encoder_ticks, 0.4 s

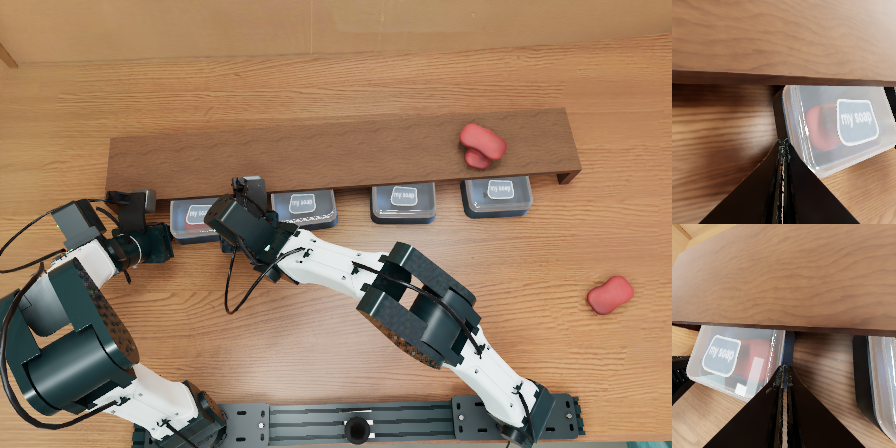R joints 57 135 95 -9 14 46, 362 214 33, 56 39 -73, 20 -92 -34, 0. L joints 31 104 47 -11 35 24, 346 347 24, 55 -33 -77, -10 -94 33, 0. Camera 20 36 903, 35 -1 -94, -3 -100 -1
2698,3578,3126,1947,2205,2572,0,2402,3235,2580,1926,2443,2319,0

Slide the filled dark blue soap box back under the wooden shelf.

2705,3593,3140,1953,2172,2565,0,2384,3240,2593,1921,2491,2312,0
